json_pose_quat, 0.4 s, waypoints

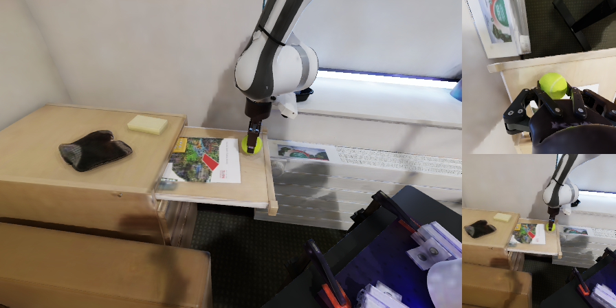R 546 -20 -4, 1 0 -100, -71 70 0, 61. Camera 137 358 407, 63 -45 -64, -54 -84 6
{"arm": {"position": [0.546, -0.020, -0.004], "rotation": [0.005, -0.385, 0.923, 0.000], "gripper": 0.061}}

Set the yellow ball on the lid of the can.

{"arm": {"position": [0.549, -0.051, 0.104], "rotation": [0.001, -0.325, 0.946, 0.002], "gripper": 0.020}}
